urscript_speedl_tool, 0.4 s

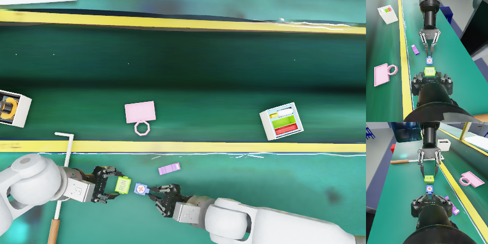R -50 857 -100, -64 75 16, 24 0 97, 13. L -137 841 -79, 46 88 -11, -24 1 -97, 55. Camera 868, 6 99 13, 100 -6 0

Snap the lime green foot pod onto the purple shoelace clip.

speedl(in_tool([0.023, 0.004, 0.001, -0.02, -0.10, 0.01]), a=5) # right
rq_move(255) # right
speedl(in_tool([0.000, -0.001, -0.001, 0.00, 0.00, 0.00]), a=5) # left
rq_move(255) # left
